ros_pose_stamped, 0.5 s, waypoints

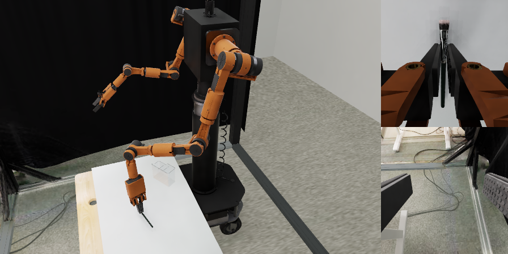R 612 -404 228, 74 -1 -67, 0 -100 0, 73. L 453 340 40, -4 11 -99, -93 -36 0, 7. Base. Camera 511 1368 1218, -24 -79 -56, -96 30 0
right_pose: {position: {x: 0.6117, y: -0.4035, z: 0.2276}, orientation: {x: 0.915, y: -0.001, z: 0.404, w: 0.003}}
right_gripper: {position: 0.0726}
left_pose: {position: {x: 0.4534, y: 0.3397, z: 0.0397}, orientation: {x: -0.822, y: 0.567, z: 0.047, w: 0.033}}
left_gripper: {position: 0.0068}
base: {forward: 0.0000, left: 0.0000, turn_left: 0.000}

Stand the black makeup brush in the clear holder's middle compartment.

right_pose: {position: {x: 0.6115, y: -0.4039, z: 0.2277}, orientation: {x: 0.915, y: 0.000, z: 0.404, w: 0.003}}
left_pose: {position: {x: 0.4399, y: 0.3261, z: 0.0977}, orientation: {x: -0.793, y: 0.572, z: -0.164, w: -0.130}}
left_gripper: {position: 0.0000}
base: {forward: 0.0000, left: -0.0001, turn_left: -0.001}
